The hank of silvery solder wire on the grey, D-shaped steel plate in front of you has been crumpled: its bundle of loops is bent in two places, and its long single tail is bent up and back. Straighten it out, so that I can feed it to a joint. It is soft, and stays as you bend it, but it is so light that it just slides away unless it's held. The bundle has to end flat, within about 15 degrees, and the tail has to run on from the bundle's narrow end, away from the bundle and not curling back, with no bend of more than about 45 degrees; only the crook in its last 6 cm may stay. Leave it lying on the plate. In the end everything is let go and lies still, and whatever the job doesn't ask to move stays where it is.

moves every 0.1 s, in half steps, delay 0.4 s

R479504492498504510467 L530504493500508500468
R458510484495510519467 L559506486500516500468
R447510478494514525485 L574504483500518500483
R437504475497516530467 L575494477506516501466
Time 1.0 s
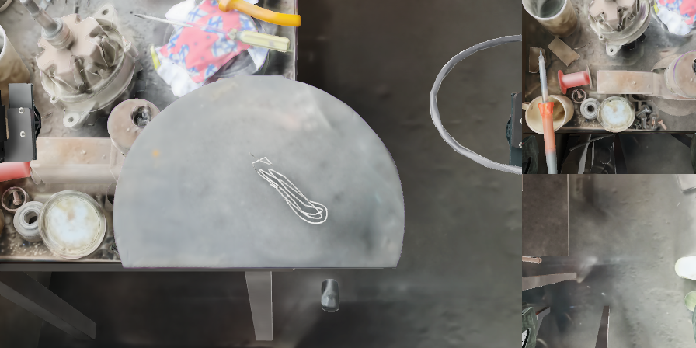C568 R568653320500589546600500499098 L431654323502589546600498501098

R432500472498520532467 L576492475506514499467
R434500472498520532485 L571492476506512499484
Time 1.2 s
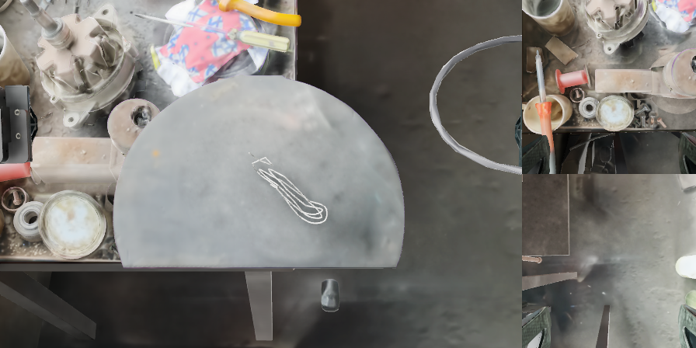C568 R567654320499590543600502498066 L435657323505590543600497495067

R434502472498522534467 L573494480506512499466
R432504472496522536467 L575496481504512499466
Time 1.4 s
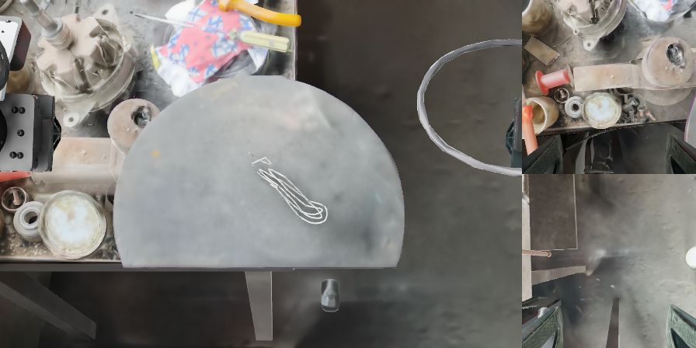C568 R563656318495591541600508495048 L442657321508590542599497487050

R433502476498520536490 L571496480504510499488
R433498478498522536500 L569496480504510499500
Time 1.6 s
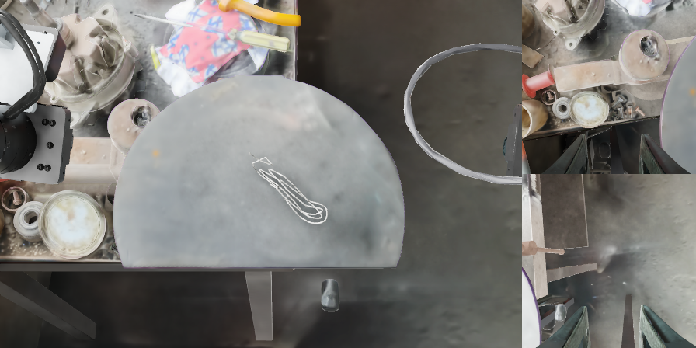C568 R557657316490591540599514491033 L449657319511590542598497481034

R433500476498522536500 L570498482506510499500
R435500476496520536500 L568498484507510497500
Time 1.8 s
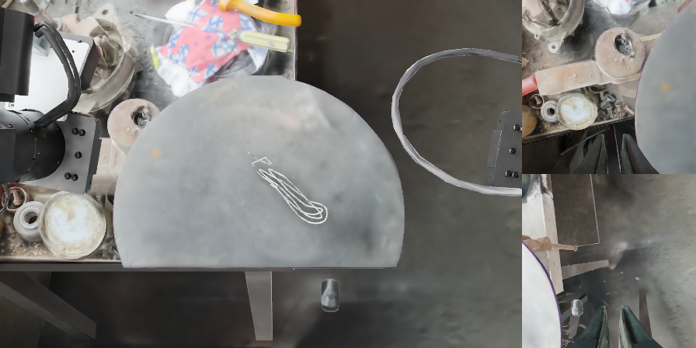C568 R553658314485591538597521487000 L456658318513590541597498474000

R435500474496522536500 L568500484505510497500
R433500476494522535500 L572500482502512498500
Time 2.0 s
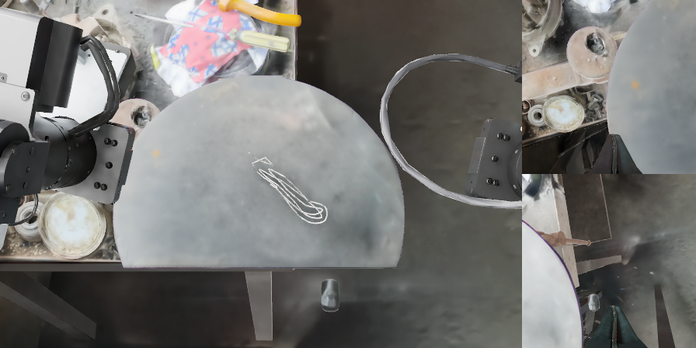C568 R548659312480590538594528483000 L463659316515591539595498468000

R435500474494522535500 L572502484502512498500
R435502474492522535500 L575504489502510498500
